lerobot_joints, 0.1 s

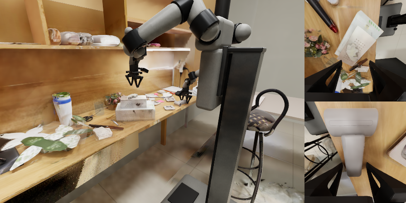R joints 6 69 -18 -109 -23 26 -58, 341 -381 19, 1 -1 -100, 98 -22 1, 63. L joints -47 40 -57 -111 -30 47 -85, 460 106 234, 1 0 -100, -99 14 -1, 73. Camera -285 767 456, 63 -71 -33, -75 -66 0
{"right_j1.pos": 5.9, "right_j2.pos": 69.2, "right_j3.pos": -18.4, "right_j4.pos": -109.2, "right_j5.pos": -23.4, "right_j6.pos": 26.0, "right_j7.pos": -58.3, "right_grip.pos": 70, "left_j1.pos": -47.4, "left_j2.pos": 39.8, "left_j3.pos": -56.9, "left_j4.pos": -110.6, "left_j5.pos": -30.1, "left_j6.pos": 47.3, "left_j7.pos": -84.8, "left_grip.pos": 82}

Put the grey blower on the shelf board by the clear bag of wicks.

{"right_j1.pos": 5.7, "right_j2.pos": 69.1, "right_j3.pos": -18.5, "right_j4.pos": -109.1, "right_j5.pos": -23.5, "right_j6.pos": 25.2, "right_j7.pos": -58.9, "right_grip.pos": 72, "left_j1.pos": -47.4, "left_j2.pos": 39.8, "left_j3.pos": -56.9, "left_j4.pos": -110.6, "left_j5.pos": -30.1, "left_j6.pos": 47.3, "left_j7.pos": -84.8, "left_grip.pos": 82}
